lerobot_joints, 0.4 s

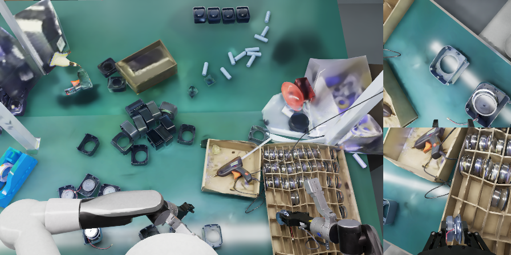R joints -70 57 59 -120 68 53 25, 284 -375 116, 41 39 -83, 27 -92 -30, 26. L joints -73 31 93 -116 3 36 -60, 290 -29 93, 6 -35 -93, -67 68 -30, 51. Camera 76 -25 1269, 43 -3 -90, -3 -100 2
{"right_j1.pos": -70.0, "right_j2.pos": 57.3, "right_j3.pos": 58.5, "right_j4.pos": -119.9, "right_j5.pos": 68.1, "right_j6.pos": 53.3, "right_j7.pos": 25.1, "right_grip.pos": 37, "left_j1.pos": -73.2, "left_j2.pos": 30.9, "left_j3.pos": 93.2, "left_j4.pos": -116.1, "left_j5.pos": 3.5, "left_j6.pos": 35.7, "left_j7.pos": -59.9, "left_grip.pos": 73}

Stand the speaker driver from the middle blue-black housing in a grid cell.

{"right_j1.pos": -73.5, "right_j2.pos": 50.8, "right_j3.pos": 63.3, "right_j4.pos": -122.9, "right_j5.pos": 63.3, "right_j6.pos": 54.0, "right_j7.pos": 23.6, "right_grip.pos": 15, "left_j1.pos": -71.4, "left_j2.pos": 29.6, "left_j3.pos": 91.7, "left_j4.pos": -119.2, "left_j5.pos": -0.9, "left_j6.pos": 54.0, "left_j7.pos": -62.7, "left_grip.pos": 72}
